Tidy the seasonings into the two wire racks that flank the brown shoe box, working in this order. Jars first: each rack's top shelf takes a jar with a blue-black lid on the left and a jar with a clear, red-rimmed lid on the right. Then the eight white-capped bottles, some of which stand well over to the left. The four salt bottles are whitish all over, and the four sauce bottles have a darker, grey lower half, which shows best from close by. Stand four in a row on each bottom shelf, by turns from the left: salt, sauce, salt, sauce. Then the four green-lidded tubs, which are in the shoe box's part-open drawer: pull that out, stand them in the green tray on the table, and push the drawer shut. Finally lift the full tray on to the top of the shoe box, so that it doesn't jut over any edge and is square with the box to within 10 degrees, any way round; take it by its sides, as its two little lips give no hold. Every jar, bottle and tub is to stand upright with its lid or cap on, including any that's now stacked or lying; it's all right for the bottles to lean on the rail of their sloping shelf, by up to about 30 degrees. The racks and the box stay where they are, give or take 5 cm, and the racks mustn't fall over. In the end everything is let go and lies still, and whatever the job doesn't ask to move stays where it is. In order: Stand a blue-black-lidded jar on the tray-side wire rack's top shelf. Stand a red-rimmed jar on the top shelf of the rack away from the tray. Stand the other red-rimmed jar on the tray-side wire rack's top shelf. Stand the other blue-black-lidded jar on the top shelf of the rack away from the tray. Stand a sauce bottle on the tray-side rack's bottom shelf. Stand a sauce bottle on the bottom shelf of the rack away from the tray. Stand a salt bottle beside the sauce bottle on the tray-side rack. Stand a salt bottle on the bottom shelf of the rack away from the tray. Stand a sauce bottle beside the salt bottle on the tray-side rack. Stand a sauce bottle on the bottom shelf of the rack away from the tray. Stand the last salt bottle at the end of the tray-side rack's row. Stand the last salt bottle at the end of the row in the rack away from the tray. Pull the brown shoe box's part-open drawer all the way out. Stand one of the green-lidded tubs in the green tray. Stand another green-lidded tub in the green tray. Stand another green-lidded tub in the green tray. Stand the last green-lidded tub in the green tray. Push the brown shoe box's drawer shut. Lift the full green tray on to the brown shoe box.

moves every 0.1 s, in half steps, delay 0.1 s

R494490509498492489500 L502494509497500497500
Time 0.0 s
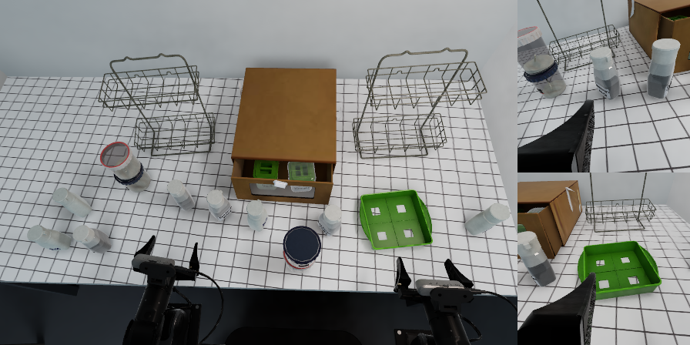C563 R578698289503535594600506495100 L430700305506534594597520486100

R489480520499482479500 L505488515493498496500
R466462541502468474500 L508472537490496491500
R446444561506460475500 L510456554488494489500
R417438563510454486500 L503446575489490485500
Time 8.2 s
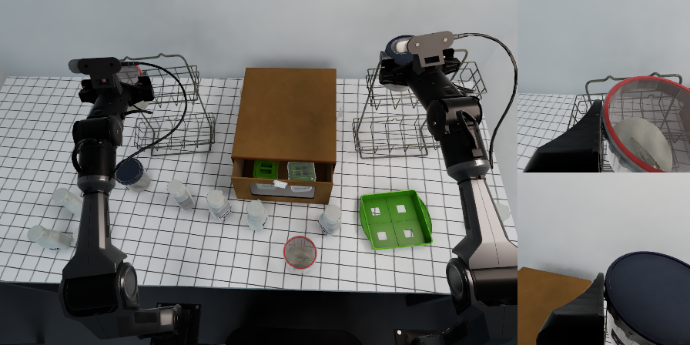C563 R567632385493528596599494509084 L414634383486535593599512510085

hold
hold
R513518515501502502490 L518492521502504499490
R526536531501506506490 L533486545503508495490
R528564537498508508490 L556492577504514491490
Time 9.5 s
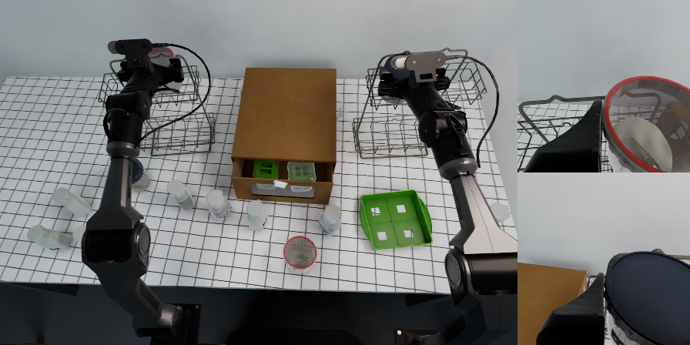C563 R571650390495531595600500505084 L429645403500536593600501499085

R500502502 L506550510
R500504502 L504536507
R500504502 L503524507
R500504502500500498516 L503516505
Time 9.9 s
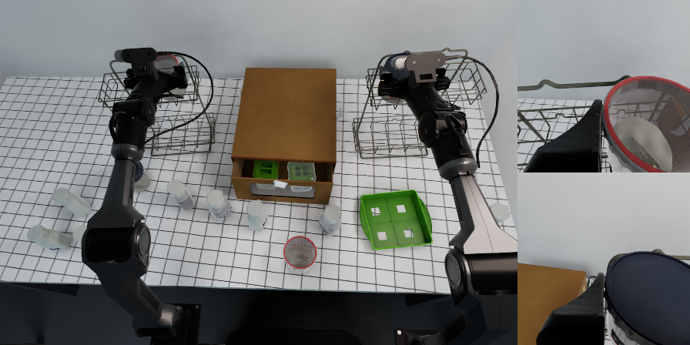C563 R571649390495530595600500505084 L429649403501537593600500499085

R500504502500500500516 L505514505
R498504501500500500514 L503514505
R498506500 L503514505
R498510500 L503514503
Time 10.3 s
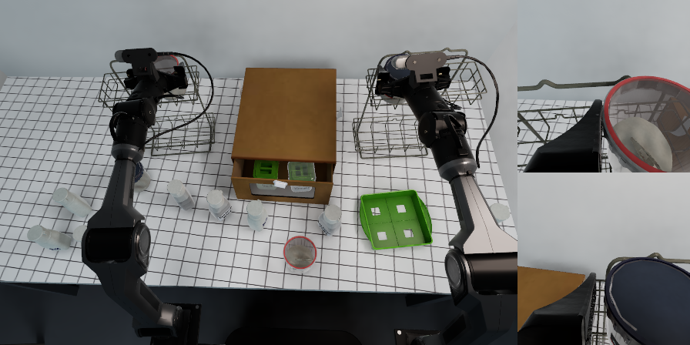C563 R572649391495528596600500505099 L429650403501536593600500499085

R498510500 L503512503
R498510500 L503508503
R498510500 L501504502
R498498481 L500502500500500500516
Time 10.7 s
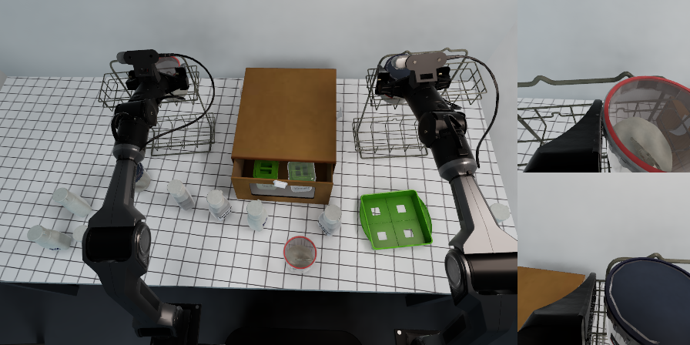C563 R572649391495528596600500505099 L429651404501537593600500499085

R500488465 L500498500500500500516
R500474447 L500500500500500500513
R501464436
R495472425497498497500 L498492481
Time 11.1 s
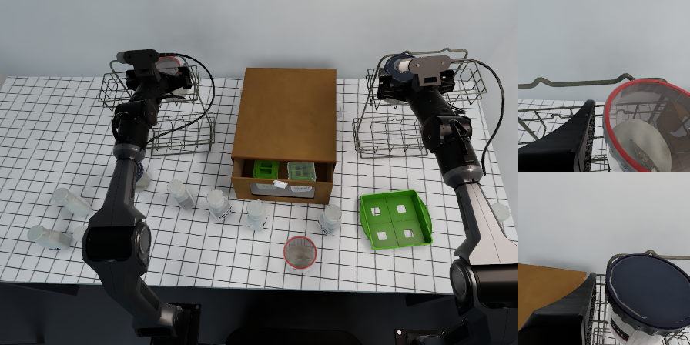C563 R571645384495529596600500505099 L429651404501536593600500499099

R487486415495498497500 L498480465
R467516396491494494500 L498470446
R448538381487488493500 L497466436
R431564375485482492500 L490480428494496501500
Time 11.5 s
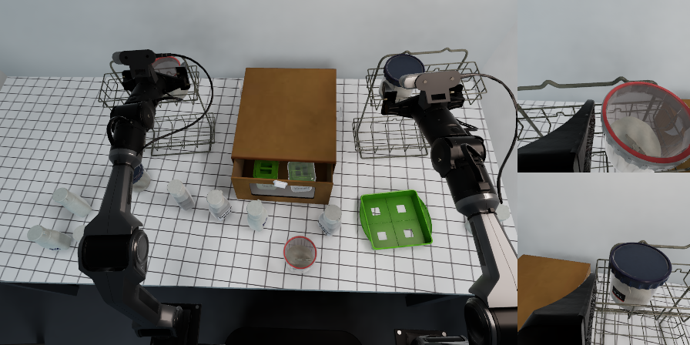C563 R567644367493532594600498508099 L430645398502534594600500498099

R425576375487478493500 L485496425491494502500
R421586381489474493500 L468530418487490501500
R422586385491472496500 L453556413487486503500
R421588389493470496500 L432590412485480503500
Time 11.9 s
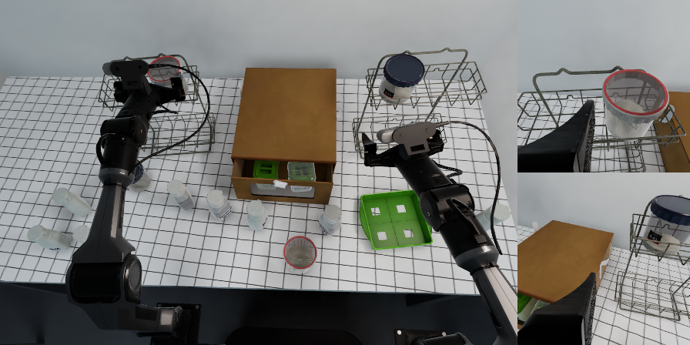C563 R555658345482541589597495522099 L427646385499538592600500502099

R420588388495468497500 L417608417487476501500
R420590388496466499500 L407622423489474502500
R420590388496464499500 L406628426492476500500
R422590387496462501500 L409628431494476499500
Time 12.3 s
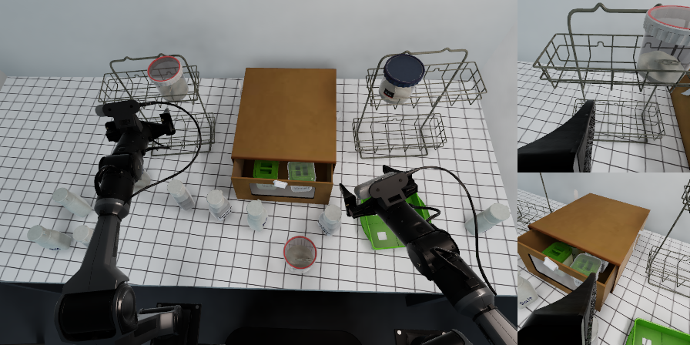C563 R543672328468545583592495539099 L416663373488544589599501513099

R422590385496460501500 L409628433494476499500
R426590386496458501500 L413626434494476499500
R426588386495456503500 L415626435494476499500
R436576397497460503500 L424616441494478499500
